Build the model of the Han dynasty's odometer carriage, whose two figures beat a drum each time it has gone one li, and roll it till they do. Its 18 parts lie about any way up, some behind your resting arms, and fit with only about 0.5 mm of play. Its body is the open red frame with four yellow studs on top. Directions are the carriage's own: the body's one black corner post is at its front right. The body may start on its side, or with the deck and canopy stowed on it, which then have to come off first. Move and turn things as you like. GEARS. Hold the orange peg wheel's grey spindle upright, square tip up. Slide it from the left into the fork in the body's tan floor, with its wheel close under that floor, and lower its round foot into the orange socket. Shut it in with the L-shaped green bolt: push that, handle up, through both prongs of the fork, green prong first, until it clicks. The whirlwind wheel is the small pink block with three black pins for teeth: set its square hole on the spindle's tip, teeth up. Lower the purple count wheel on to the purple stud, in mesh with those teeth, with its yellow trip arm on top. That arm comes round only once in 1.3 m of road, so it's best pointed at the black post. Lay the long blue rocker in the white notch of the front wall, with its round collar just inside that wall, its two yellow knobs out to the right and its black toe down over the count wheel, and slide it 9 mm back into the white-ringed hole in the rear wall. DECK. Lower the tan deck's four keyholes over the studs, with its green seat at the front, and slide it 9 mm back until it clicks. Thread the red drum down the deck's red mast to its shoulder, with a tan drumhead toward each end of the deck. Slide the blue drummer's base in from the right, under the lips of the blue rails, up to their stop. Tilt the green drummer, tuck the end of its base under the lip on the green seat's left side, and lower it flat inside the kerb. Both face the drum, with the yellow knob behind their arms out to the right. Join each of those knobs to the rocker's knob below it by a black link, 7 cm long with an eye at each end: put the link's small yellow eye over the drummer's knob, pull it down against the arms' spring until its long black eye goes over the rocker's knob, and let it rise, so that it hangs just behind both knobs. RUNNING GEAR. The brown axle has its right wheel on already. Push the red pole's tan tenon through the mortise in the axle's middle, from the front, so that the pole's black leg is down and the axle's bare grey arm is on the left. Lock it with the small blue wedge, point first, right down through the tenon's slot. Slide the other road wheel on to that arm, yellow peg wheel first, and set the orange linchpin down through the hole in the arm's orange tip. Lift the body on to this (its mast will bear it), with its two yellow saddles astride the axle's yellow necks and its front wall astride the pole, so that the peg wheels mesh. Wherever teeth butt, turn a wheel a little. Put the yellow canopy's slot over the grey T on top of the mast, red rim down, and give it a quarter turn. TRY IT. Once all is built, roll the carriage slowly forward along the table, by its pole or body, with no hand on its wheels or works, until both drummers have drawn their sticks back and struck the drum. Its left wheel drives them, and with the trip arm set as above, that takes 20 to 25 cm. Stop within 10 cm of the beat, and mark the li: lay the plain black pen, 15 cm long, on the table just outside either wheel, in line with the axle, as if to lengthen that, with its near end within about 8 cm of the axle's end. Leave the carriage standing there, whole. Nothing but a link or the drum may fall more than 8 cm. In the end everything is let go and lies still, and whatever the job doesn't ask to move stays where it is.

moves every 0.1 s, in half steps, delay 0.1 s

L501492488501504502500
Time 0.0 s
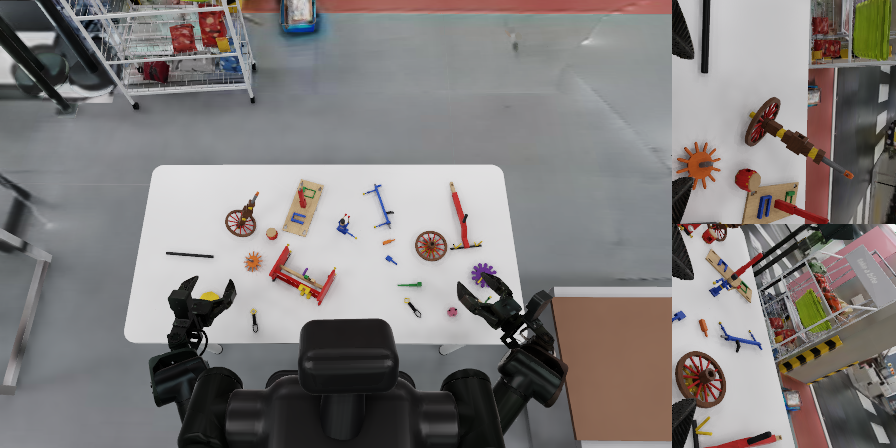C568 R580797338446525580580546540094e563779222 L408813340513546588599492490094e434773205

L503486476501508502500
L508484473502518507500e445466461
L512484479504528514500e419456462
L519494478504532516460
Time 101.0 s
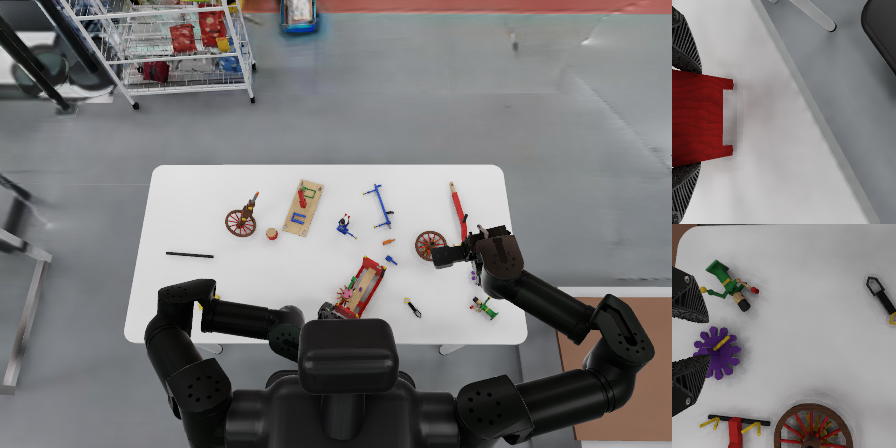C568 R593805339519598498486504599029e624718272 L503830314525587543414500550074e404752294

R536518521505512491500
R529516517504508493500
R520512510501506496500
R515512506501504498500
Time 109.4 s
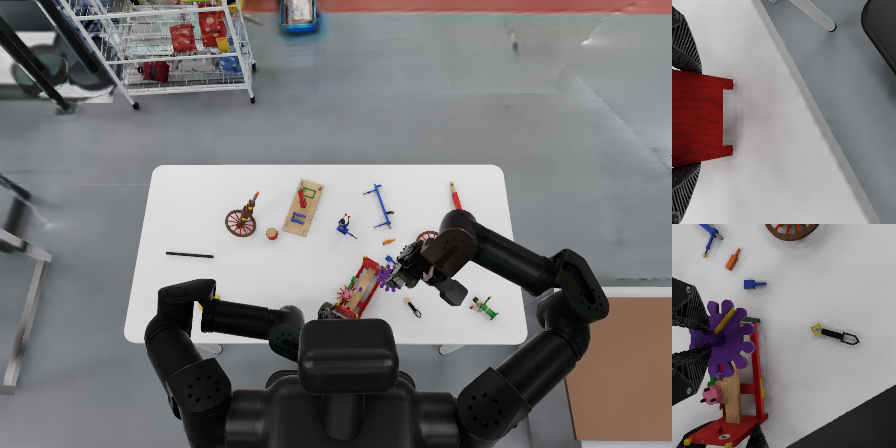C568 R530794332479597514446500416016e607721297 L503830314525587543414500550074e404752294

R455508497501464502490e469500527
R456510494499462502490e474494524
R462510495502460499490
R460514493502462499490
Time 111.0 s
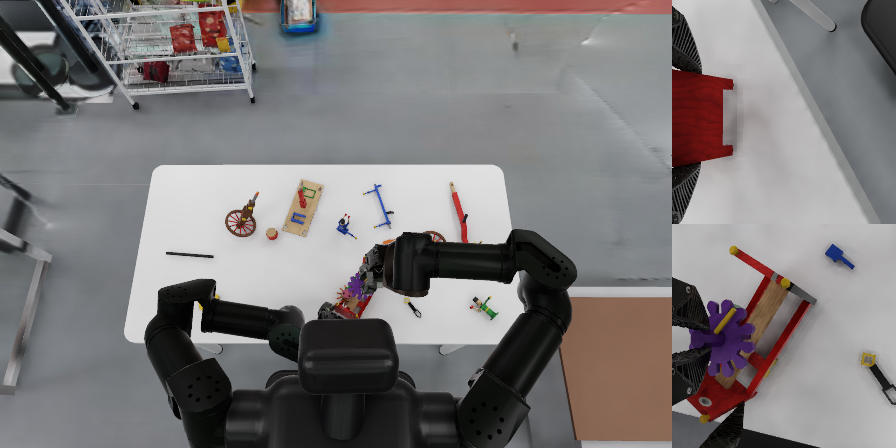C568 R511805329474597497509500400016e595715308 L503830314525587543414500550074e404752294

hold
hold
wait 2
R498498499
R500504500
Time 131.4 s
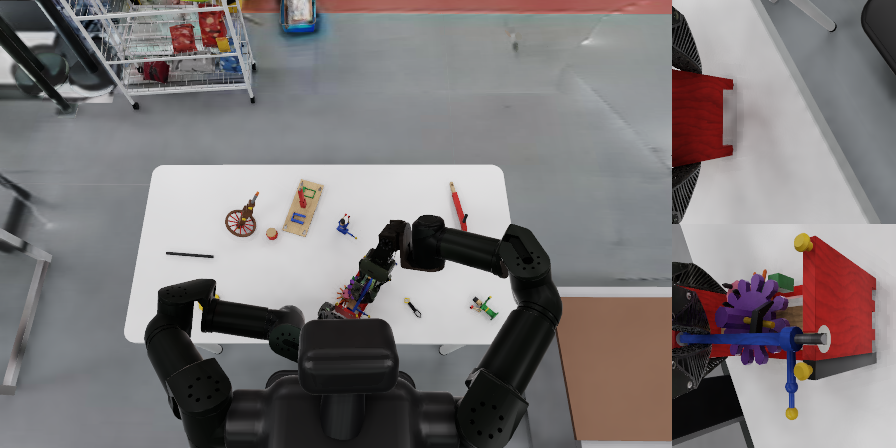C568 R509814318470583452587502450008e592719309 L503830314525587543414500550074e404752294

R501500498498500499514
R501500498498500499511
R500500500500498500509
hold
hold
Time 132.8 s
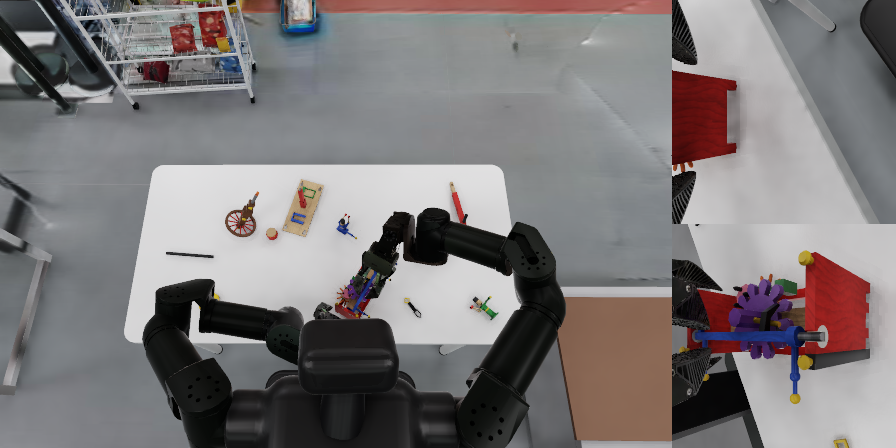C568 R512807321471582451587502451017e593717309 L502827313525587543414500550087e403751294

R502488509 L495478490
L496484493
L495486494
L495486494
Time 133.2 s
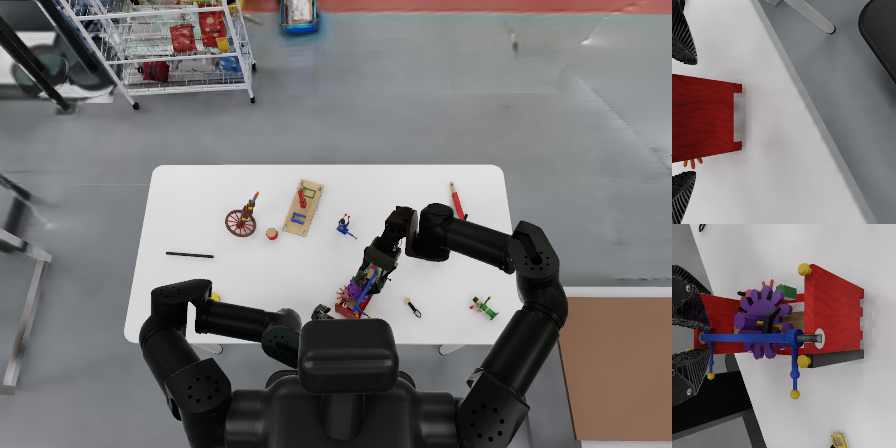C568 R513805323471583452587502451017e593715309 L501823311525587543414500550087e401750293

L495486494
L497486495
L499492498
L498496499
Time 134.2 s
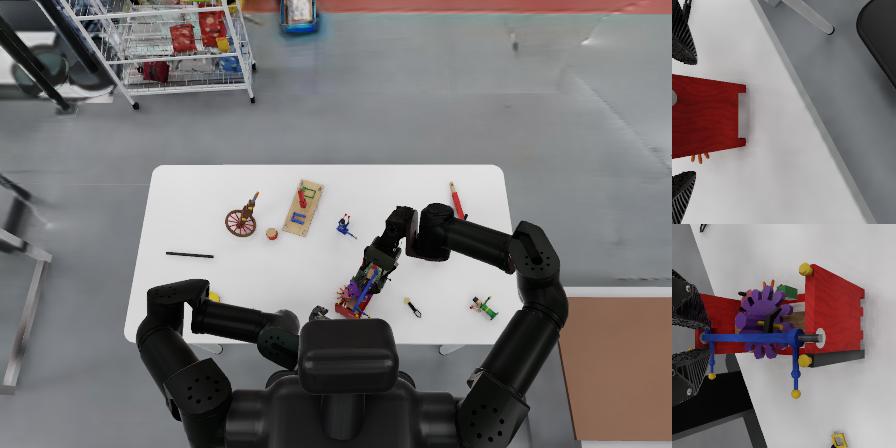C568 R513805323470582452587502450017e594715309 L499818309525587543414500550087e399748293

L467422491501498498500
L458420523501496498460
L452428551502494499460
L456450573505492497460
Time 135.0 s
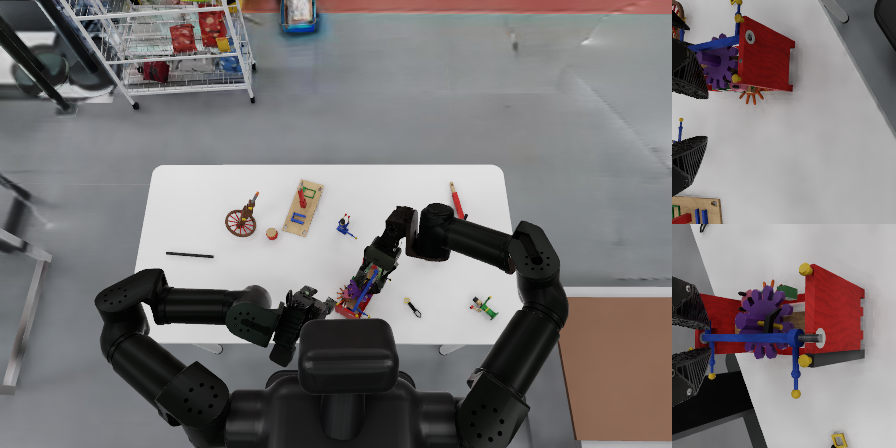C568 R513805323470582452587502450017e594715309 L483799324523586545411501545031e386731290

L472502569
L471502571500494500500
L473504573502492501500
L476506570502494501500
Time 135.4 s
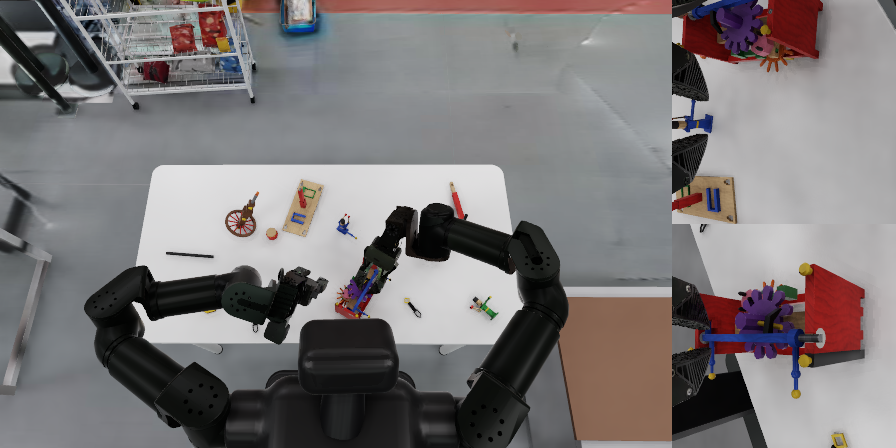C568 R513805323470582452587502450017e594715309 L479800336522586546409501542030e384729289

L476508568502496501500
L478508571502494501500
L478510571
L480512569500496500500
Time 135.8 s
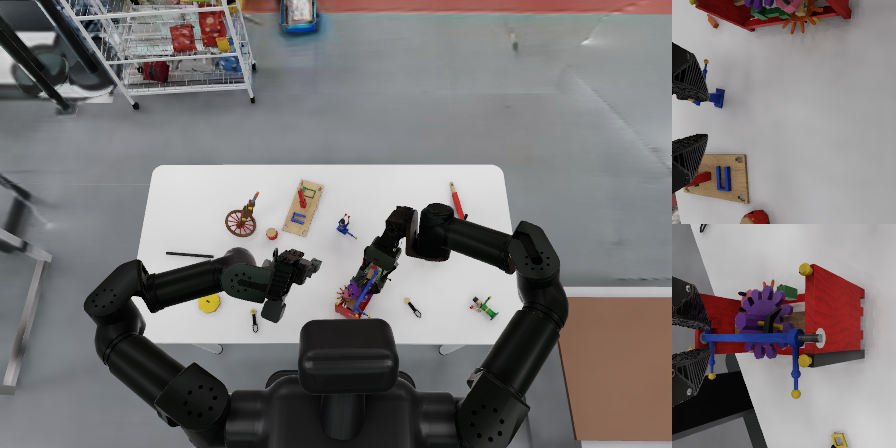C568 R513805323470582452587502450017e594715309 L474802350520586547408501539030e385728291

L480514571500494500500e513512512
L480514569502494499500e515514513
L481518567
L481520567500496500500
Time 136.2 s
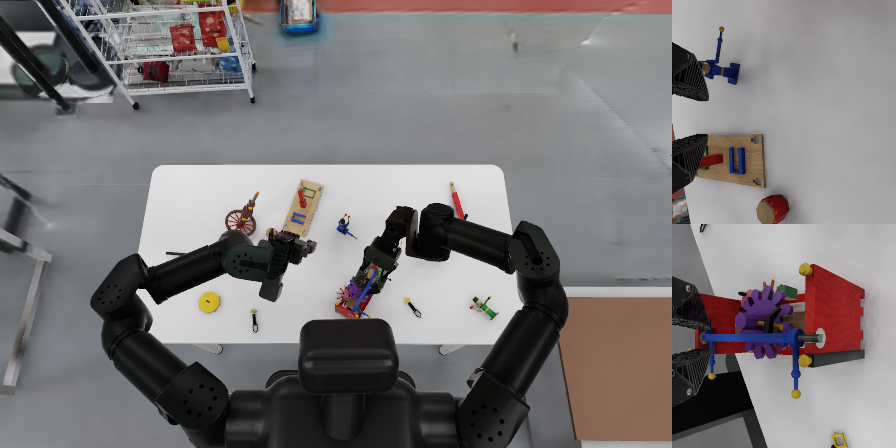C568 R513805323470582452587502450017e594715309 L470804364520585549407501536030e388729294

L483518568500494500500
L483520566
L481526565500494500500
L481524565500494500500
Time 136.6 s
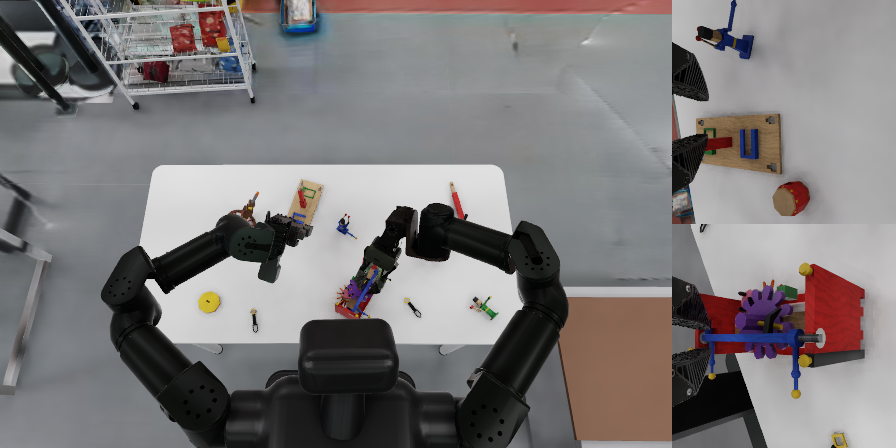C568 R513805323470582452587502450017e594715309 L466808377518585549406501533030e392729298

L488526557500496500500
L489522547
L494520536499496502500
L494516529e520514510
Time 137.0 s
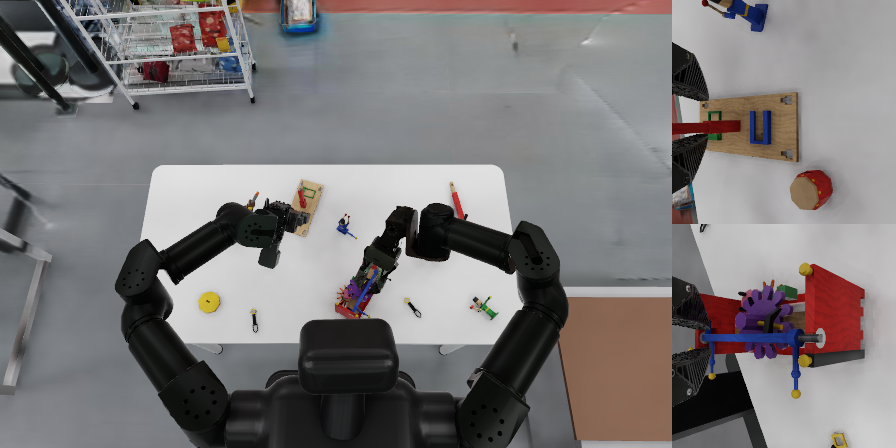C568 R513805323470582452587502450017e594715309 L464813388517585550405501531030e397730302

L499512518e513514504
L501514513
L503512511
L502512509
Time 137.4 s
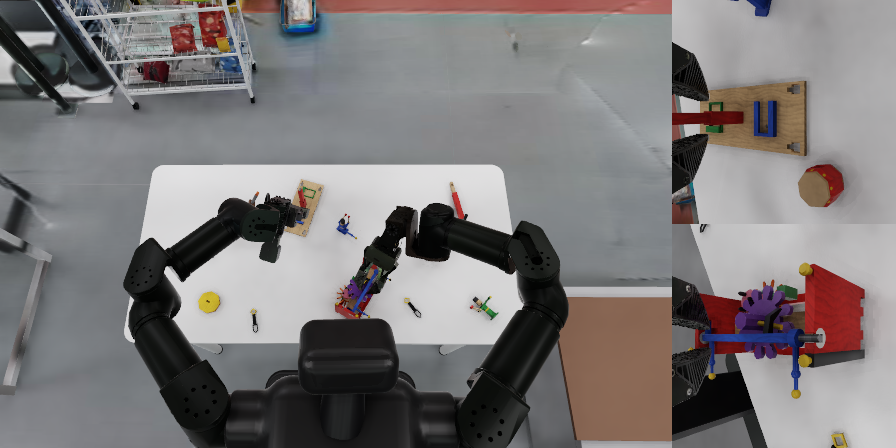C568 R513805323470582452587502450017e594715309 L463815392516585551404500529030e400732303

L502514509
L502514509
L502514509
L502510507
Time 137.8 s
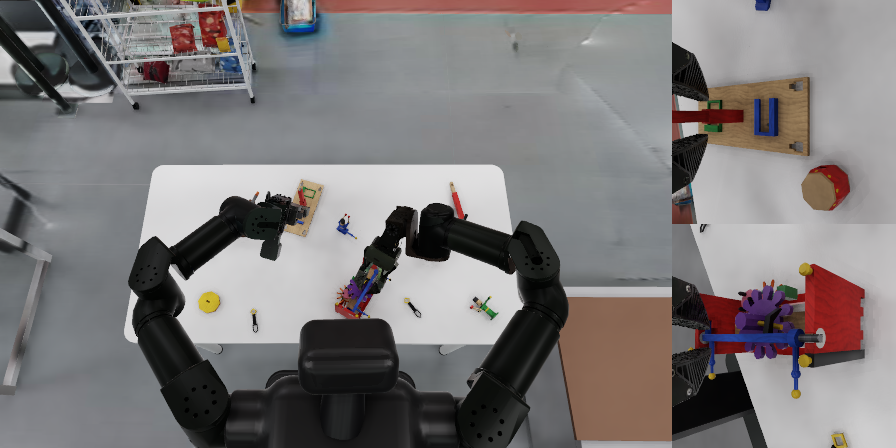C568 R513805323470582452587502450017e594715309 L463817395516585550404500530030e402732304

L503506503
L502504499
L502502499
hold
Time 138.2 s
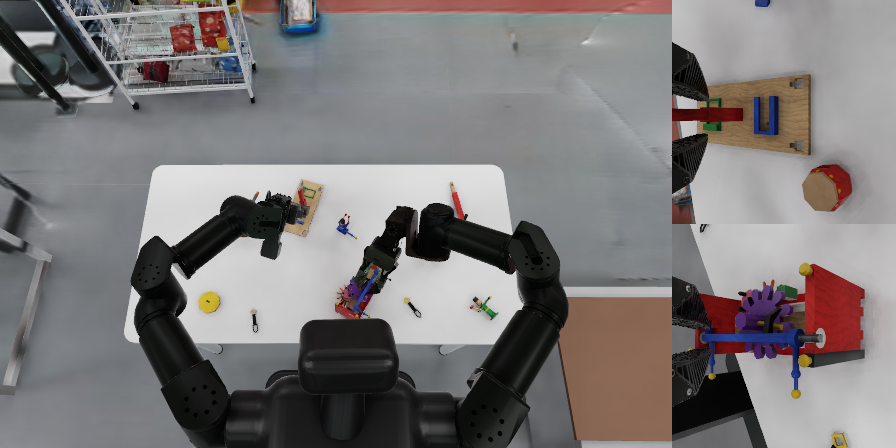C568 R513805323470582452587502450017e594715309 L463818395516585550404500529030e403733305

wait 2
L505512506
L507522512501498498500
L506534516
L503538518
L503524511
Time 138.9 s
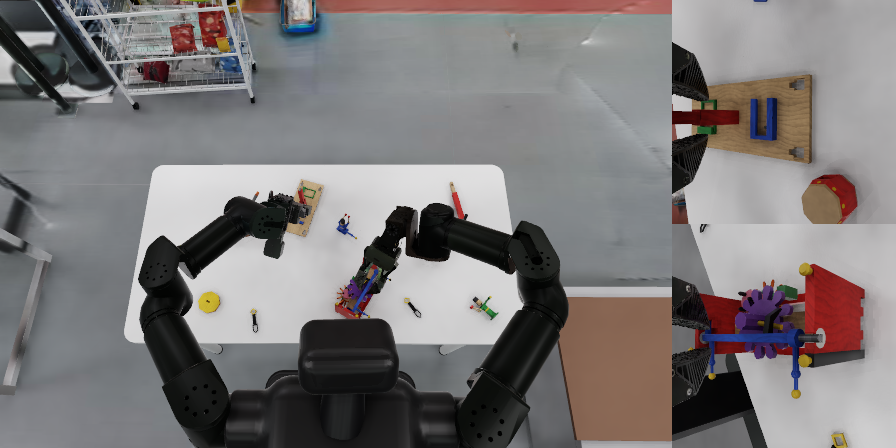C568 R513805323470582452587502450017e594715309 L465823398516585551404501529030e406735306

L502520509
L502520513
L503522511
L500512506
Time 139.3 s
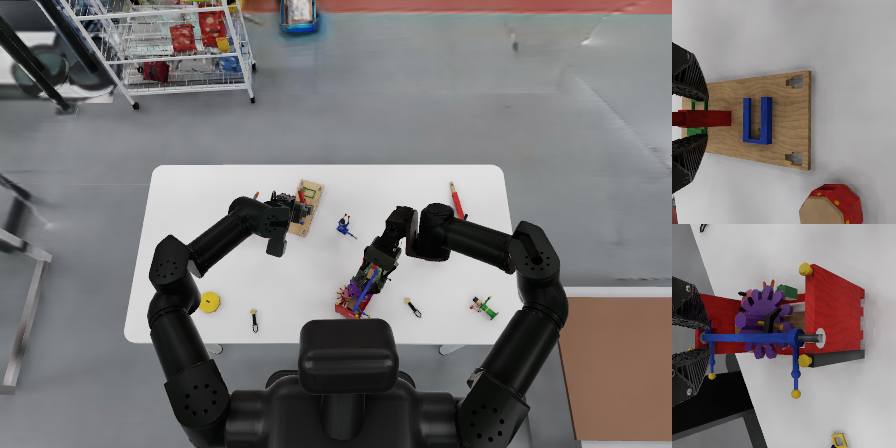C568 R513805323470582452587502450017e594715309 L465827400516585551404501529030e410736307

L499510504
L500512506
L502514507
L500510506
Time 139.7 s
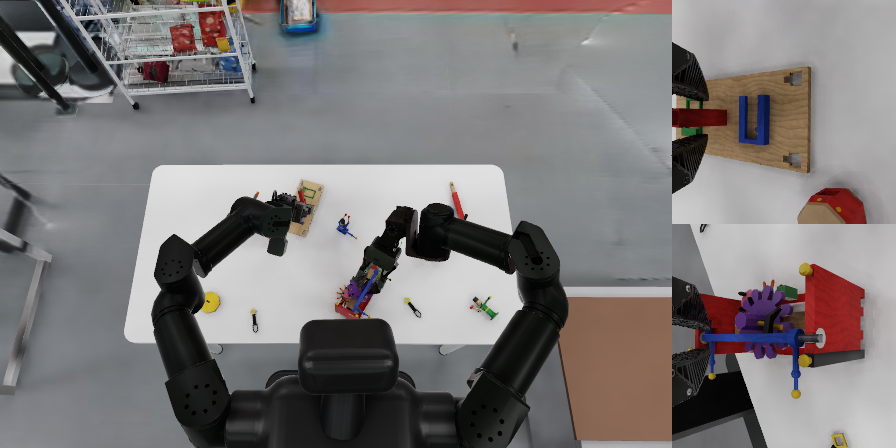C568 R513805323470582452587502450017e594715309 L466829401516585551404501529030e412737308

L500508506
L500510506
L501506502500500500470
L500504500498500501470
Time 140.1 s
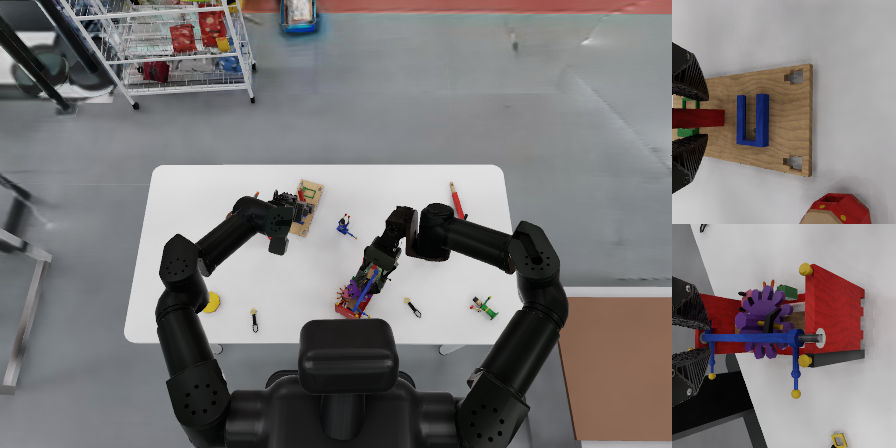C568 R513805323470582452587502450017e594715309 L466831403516585551404501529026e414738309

L500500500499500502479
L500500500500500500485
L498500499500500500485
L496500501500500500485
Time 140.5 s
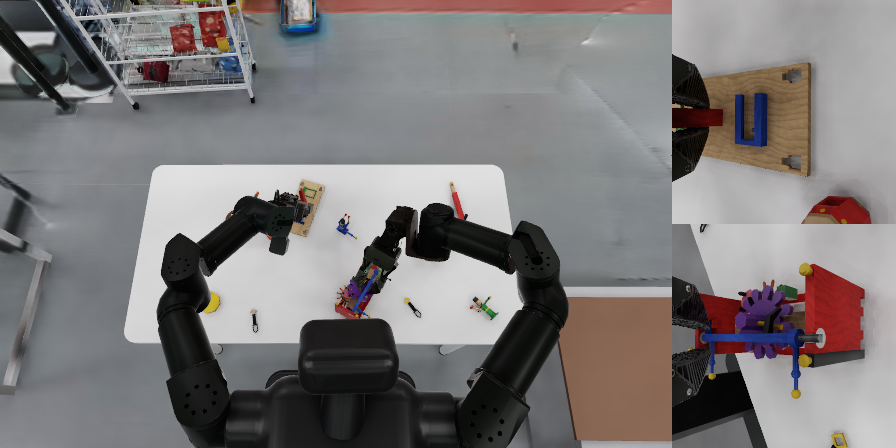C568 R513805323470582452587502450017e594715309 L466831403516585550404501529016e414738309

hold
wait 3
R506490514 L498496499
R513478527 L500490500
R521480552502502499500 L502482501
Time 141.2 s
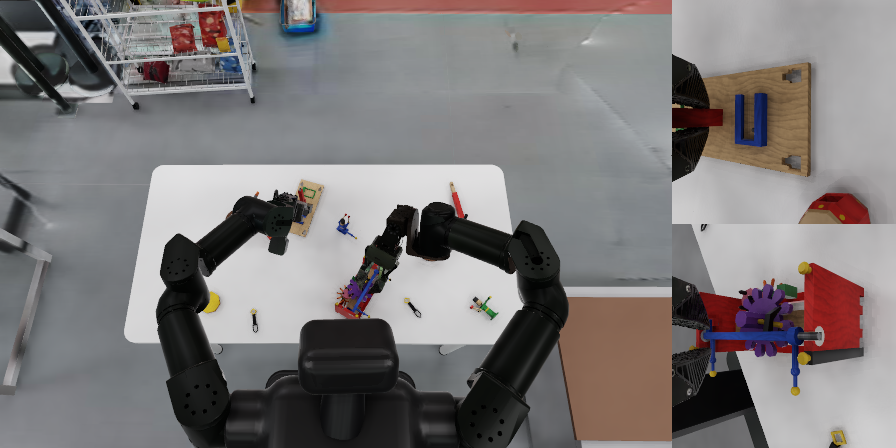C568 R514804324471582451587502451017e593715309 L466831402516585550404501529016e414737309

R525488565505502497500 L504474501
R520494554 L503476503
R517504551502502499540 L504468501
R521516558503500497540e461506520 L504458499
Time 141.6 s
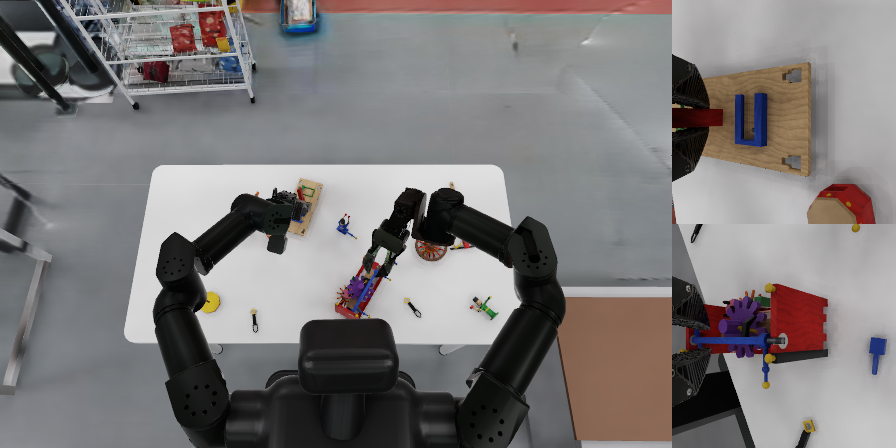C568 R518801335472584454587502450021e591715311 L465828402515585550404500529016e412736309

R522518560503500497540e457508521 L504454501
R520522554504500495540 L505444491
R518528547501502496532 L502434478
R512530537501502496521 L504432480
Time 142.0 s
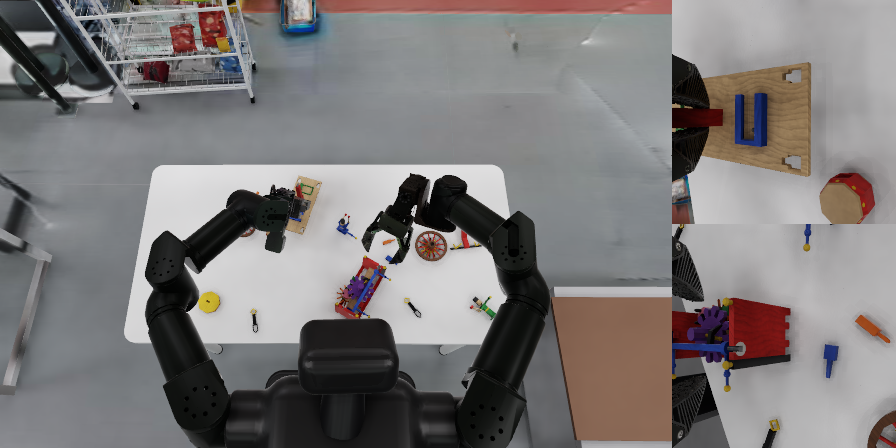C568 R523804347474586455587501450071e584717314 L465819400515585550404500529016e408733308

R505528524502502499510 L504436470501504498490
R499528510 L504440456
R499530504e473506509 L503442455502504499490
R498518501e479496508 L511450449502506499490
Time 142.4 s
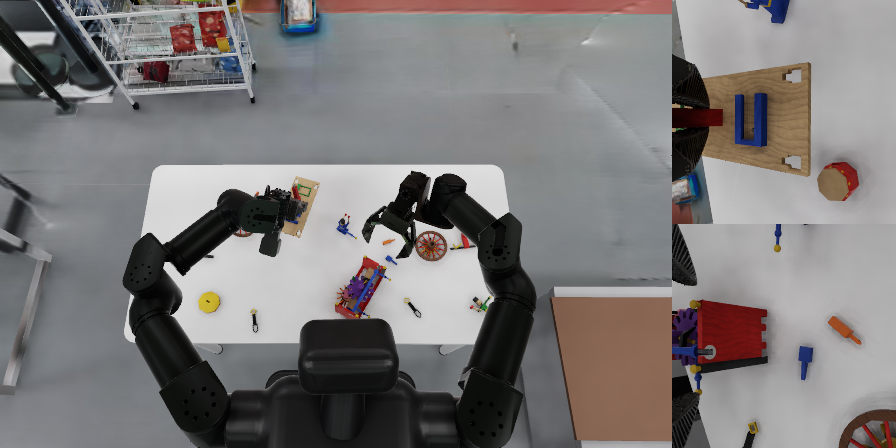C568 R524810351473586456586501450087e579721315 L464807393516585549404501530016e400729304

R506508502 L513456441501506498490
L513458439501506498490
L516466438500506500490
L521470433500506500490
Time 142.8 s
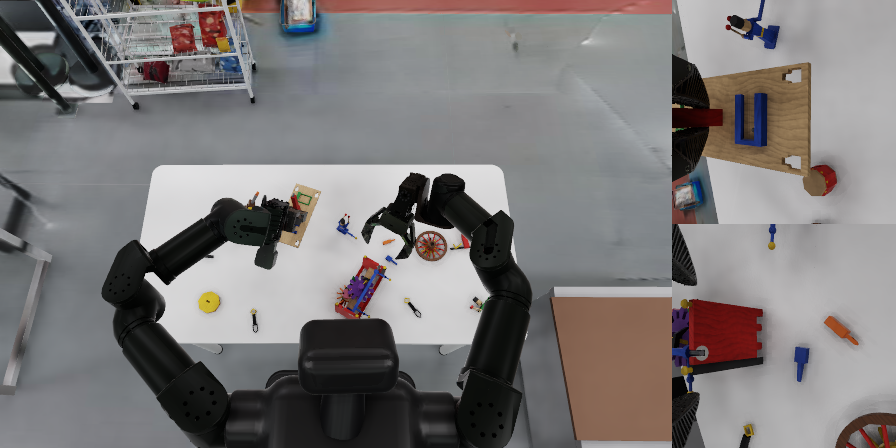C568 R524811351474586456586500450087e576721316 L465799381517585549405500533016e393727299

L523474436501506498490e480510476
Re490488505 L526478437501506498490e483514479
Re490486505 L534482433501506498490
R506500502 L535482435501506498490
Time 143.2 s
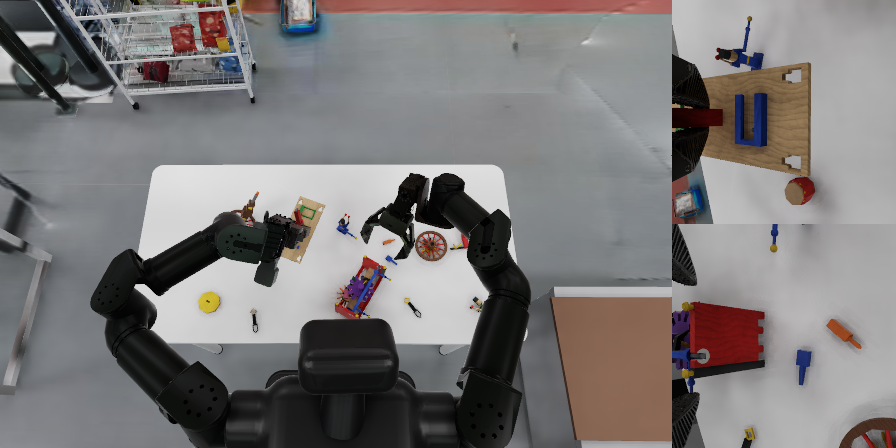C568 R524811351474586456586501450087e576720316 L469795368519585549407500536016e389728295

L539486438500506500490
L544488440500506500490
L549492439499508498490
L553496440499508498490
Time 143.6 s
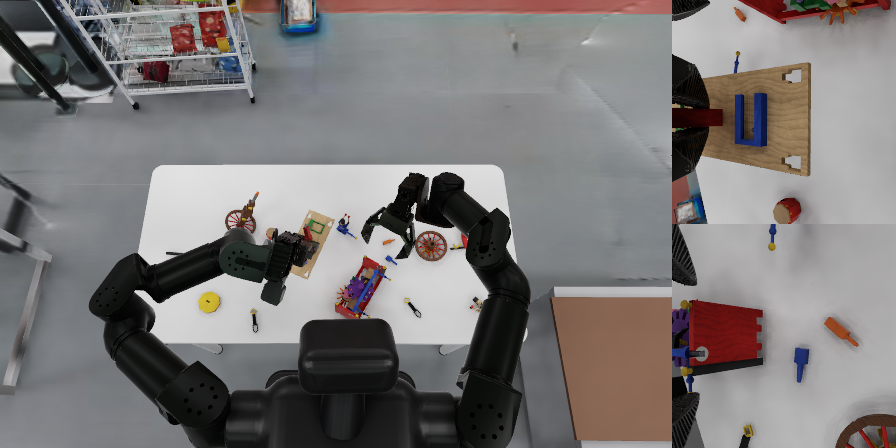C568 R524811351474586456587500450087e575720317 L476792356520585548408500539016e388729294

L556498443500508500490
L558500444500508500490
Re491490504 L560504451499506498490e531534515
Re491490504 L564506452499506498490e539538517
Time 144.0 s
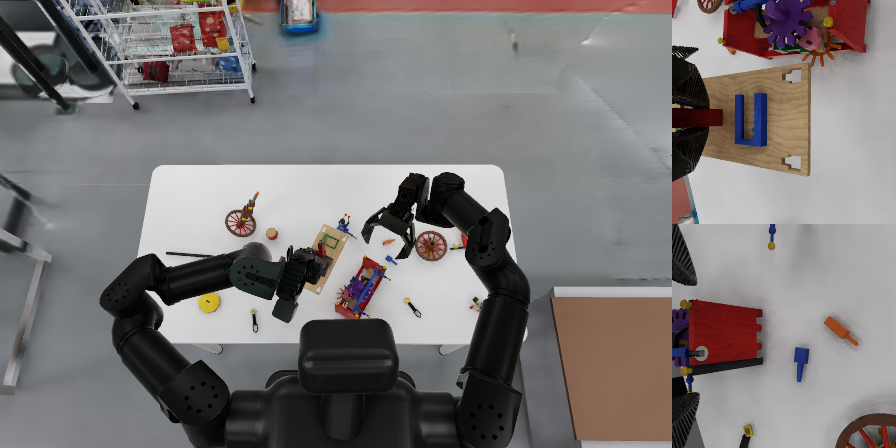C568 R524811351474586456586501450087e575719317 L485792345522585547410500543016e392733296

L565504456499506498490
L567508461500508500490
L568512465500506500490
L563514468498506499490
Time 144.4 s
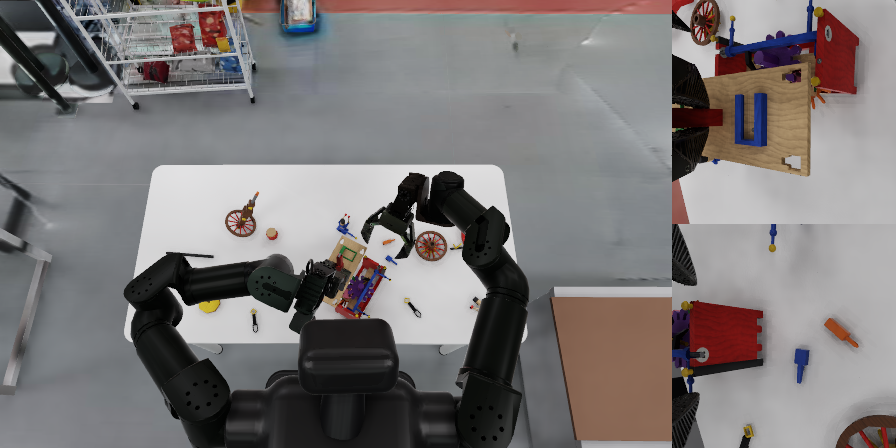C568 R524811351474586457587501450087e574718317 L500794337524585546412500547016e401739300

L537508481
L530510490
L531514492500502500490
L535516487
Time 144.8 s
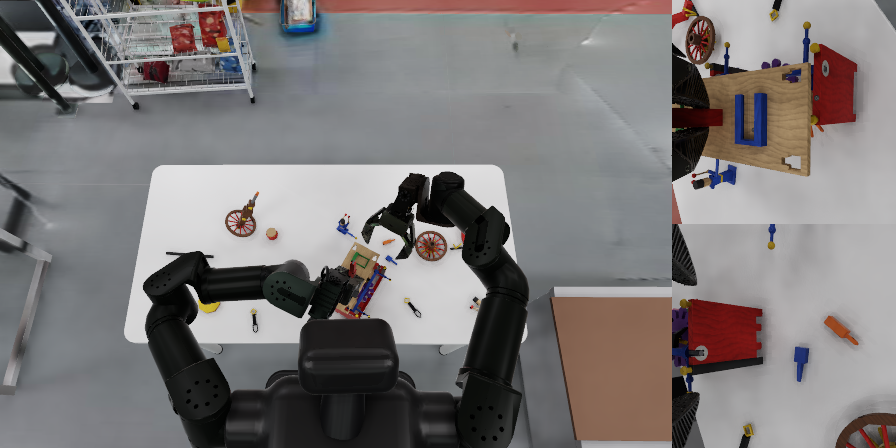C568 R524811351474586456586500450087e574718317 L506796334525586545412500548016e407742302

L526510491
L521508492
L516508496501502498490
L511510497
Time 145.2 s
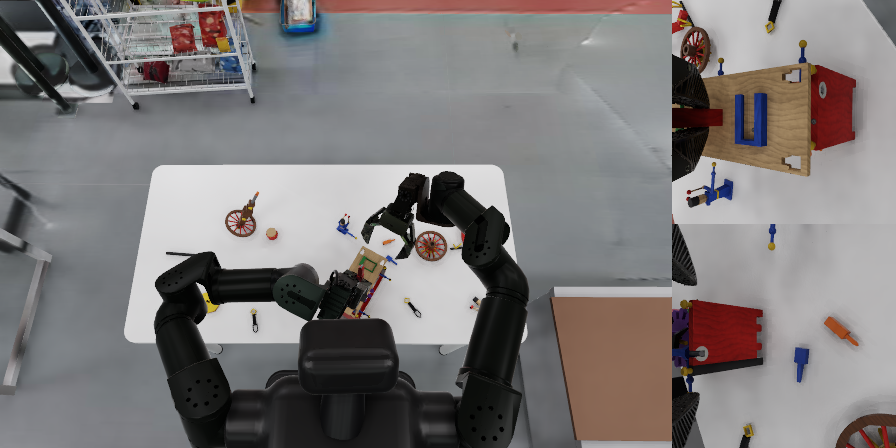C568 R524811351474586456586501450087e574718317 L510799333526586545413500549016e411745303

Re493492504 L509512496
Re493492504 L512512495
L512510495
L511508497
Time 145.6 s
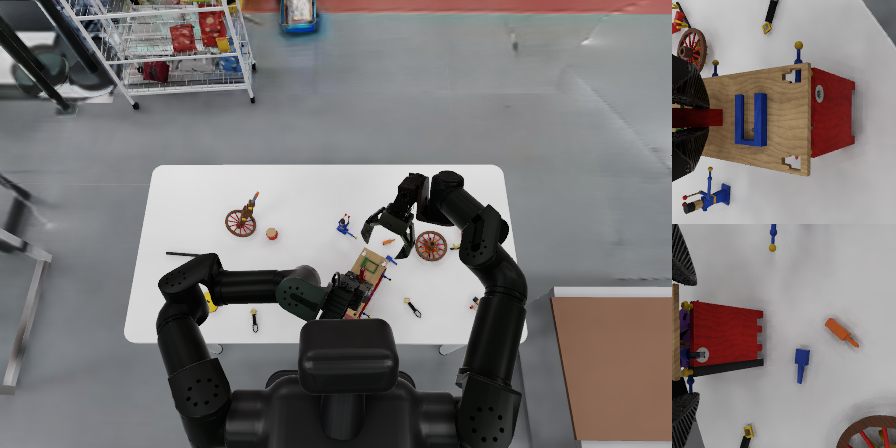C568 R524811351474586456587501450087e573717318 L512801332526586545413500550016e412746303

L507504498
L504500499
L504498499
L504498499
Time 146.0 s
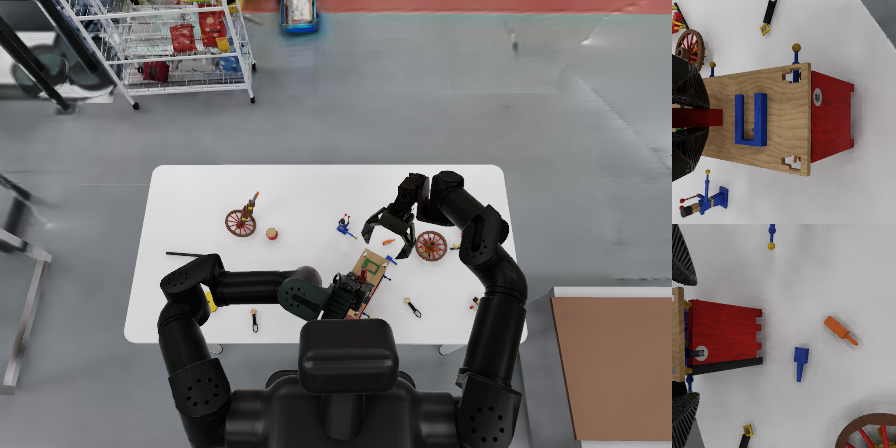C568 R524811351474586456586500450087e573717318 L512802332526586545413500550016e412747303

L504498499
L504498499
hold
hold
